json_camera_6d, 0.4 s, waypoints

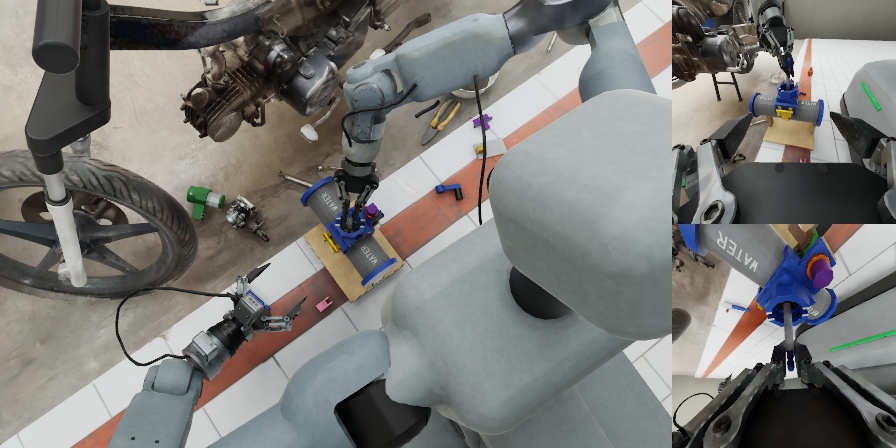R 29 -5 1134, -11 81 57, 98 18 -6, 12. L -96 113 1085, 64 -59 49, 74 64 -20, 101. Camera 1376, 0 -25 -97
{"right": {"position": [0.029, -0.005, 1.134], "rotation": [0.155, -0.556, 0.816, 0.982, 0.179, -0.065], "gripper": 0.012}, "left": {"position": [-0.096, 0.113, 1.085], "rotation": [0.204, -0.491, -0.847, 0.740, 0.644, -0.195], "gripper": 0.101}}

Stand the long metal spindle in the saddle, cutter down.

{"right": {"position": [0.031, -0.007, 1.141], "rotation": [0.039, -0.576, 0.817, 0.999, 0.034, -0.024], "gripper": 0.000}, "left": {"position": [-0.095, 0.113, 1.085], "rotation": [0.200, -0.496, -0.845, 0.742, 0.639, -0.200], "gripper": 0.101}}
